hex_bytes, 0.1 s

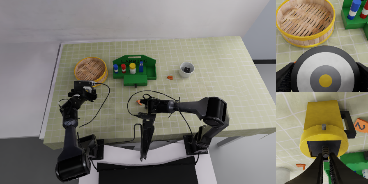R 91 887 423, 8 86 50, -99 -1 17, 7. L -277 805 452, 5 67 74, 100 0 -7, 76. Camera 991, 0 88 48, 100 0 0

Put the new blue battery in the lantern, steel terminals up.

7FD808804800800800FFF800800800800800800A53
